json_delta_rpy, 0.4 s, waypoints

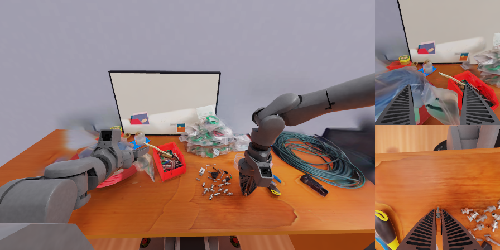R 164 -227 17, 0 0 -100, 5 100 0, 11. L 252 247 171, 88 -1 -48, 0 -100 1, 119. Base. Camera -240 24 575, 86 -1 -50, -1 -100 1

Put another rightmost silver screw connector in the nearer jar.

{"right": {"position": {"x": -0.3, "y": -2.0, "z": 3.4}, "rotation": {"roll": -0.2, "pitch": 0.1, "yaw": -0.1}, "grip": 0.04}, "left": {"position": {"x": 0.3, "y": -0.1, "z": 0.1}, "rotation": {"roll": 0.0, "pitch": -0.1, "yaw": 0.0}}, "base": {"forward": -0.2, "left": 0.0, "turn_left": 0.0}}
